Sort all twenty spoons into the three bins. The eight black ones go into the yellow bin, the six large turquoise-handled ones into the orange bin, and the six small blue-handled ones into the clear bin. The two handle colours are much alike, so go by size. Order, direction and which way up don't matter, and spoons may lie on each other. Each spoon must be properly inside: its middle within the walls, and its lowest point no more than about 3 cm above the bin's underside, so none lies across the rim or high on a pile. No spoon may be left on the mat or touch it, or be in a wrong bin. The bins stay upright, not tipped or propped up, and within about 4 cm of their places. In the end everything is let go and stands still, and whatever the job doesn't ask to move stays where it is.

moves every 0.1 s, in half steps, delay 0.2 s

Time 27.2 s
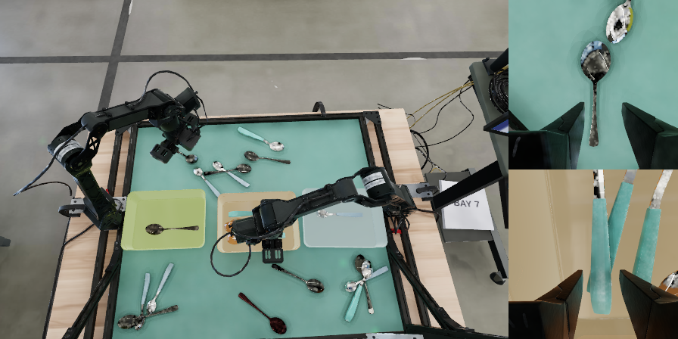C566 R522743298503600501498499600033 L442733371498600497450497414032

L498504502
hold
hold
hold
hold
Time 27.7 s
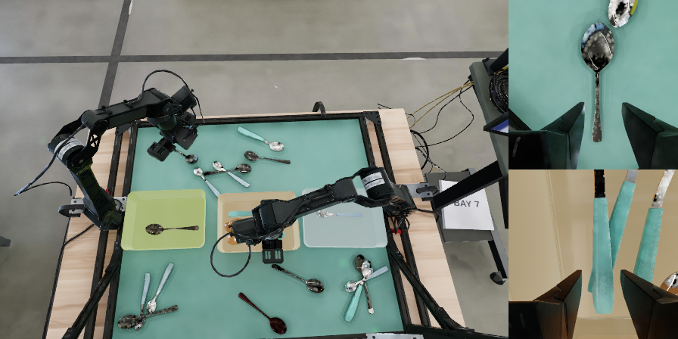C566 R522743298503600501497499600033 L441734372498600498450497414032

R500488500 L502508500
R500476500 L500520502
R497446512500502502500 L502538502
R497422522 L504552502500502500500
R493440558500510504500 L502554500
R493468588502514504500 L500548500
R487490617502520506500 L498534500
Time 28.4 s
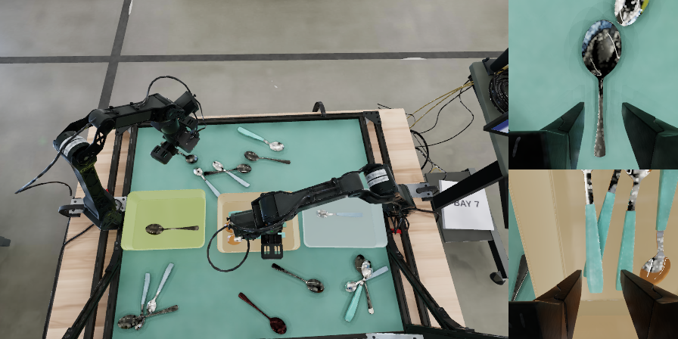C566 R521730303502600501500499600033 L442744372498600498449497414032

R487498629504522506500 L500524500
R486500635504522506500 L500516498
R486498635502522508500 L500512498
R486500633502522508500 L498508500500500500468
R486500635502522508500 L500508500500500500468
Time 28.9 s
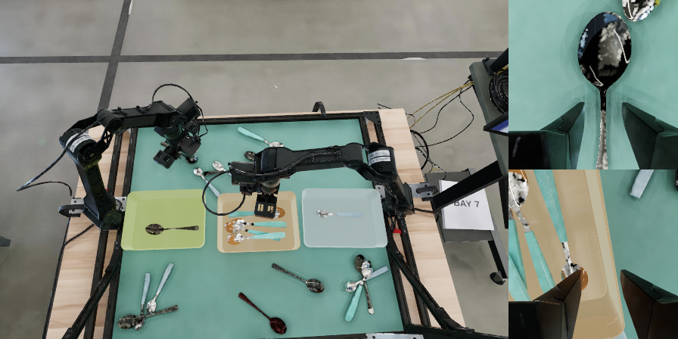C566 R518729331497600503517497598033 L442749372498600498449497414032

R486498633502522506500 L500506500500500500481
R484498635502522508500
R484498633502522508500
R486498633500522508500
R487508615500518506500
